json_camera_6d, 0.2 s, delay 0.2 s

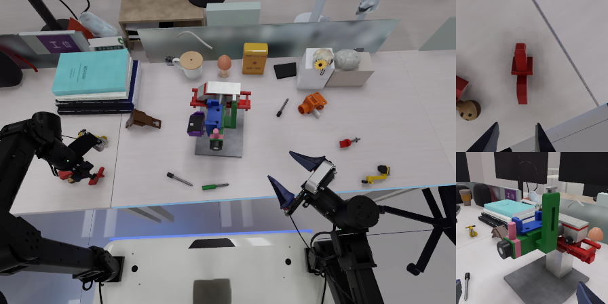R 134 36 580, -73 -63 25, 68 -66 33, 86. L -447 65 731, -4 43 90, 85 49 -19, 28. Camera 793, 1 -39 -92
{"right": {"position": [0.134, 0.036, 0.580], "rotation": [0.042, -0.408, -0.912, 0.678, -0.659, 0.326], "gripper": 0.086}, "left": {"position": [-0.447, 0.065, 0.731], "rotation": [0.521, -0.761, 0.387, 0.852, 0.487, -0.190], "gripper": 0.028}}

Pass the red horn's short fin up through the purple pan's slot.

{"right": {"position": [0.134, 0.036, 0.581], "rotation": [0.042, -0.409, -0.911, 0.679, -0.657, 0.326], "gripper": 0.087}, "left": {"position": [-0.449, 0.076, 0.755], "rotation": [0.511, -0.759, 0.403, 0.858, 0.479, -0.187], "gripper": 0.026}}
